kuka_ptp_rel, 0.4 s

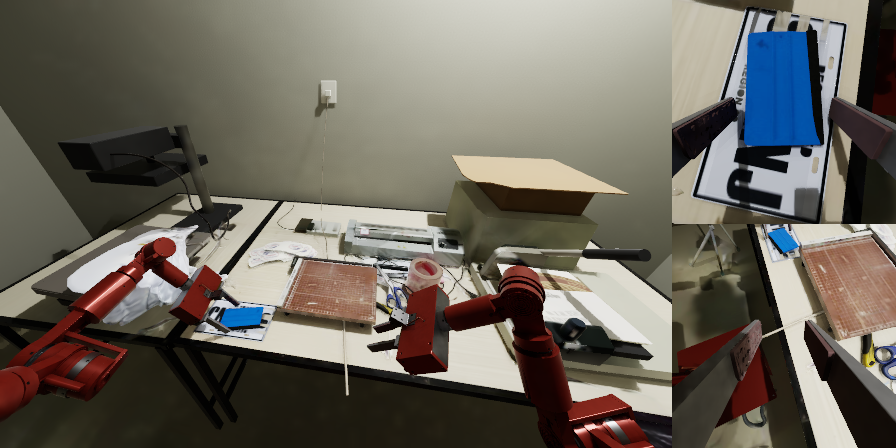R joints 136 -85 -104 -105 52 109 -21, 417 -93 172, 26 61 -74, 91 -40 -1, 43. L joints -135 -74 112 -53 -58 88 79, 586 350 24, 2 -52 -85, -100 -5 0, 94. Torso joints 580. Base. Camera 107 1 679, 85 0 -53, 0 -100 0

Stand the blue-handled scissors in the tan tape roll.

L: PTP_REL {A1 -0.33, A2 3.07, A3 -1.37, A4 -13.70, A5 -2.30, A6 8.92, A7 -9.70}
SET_base({forward 0.0, left 0.0, turn_left -0.05})
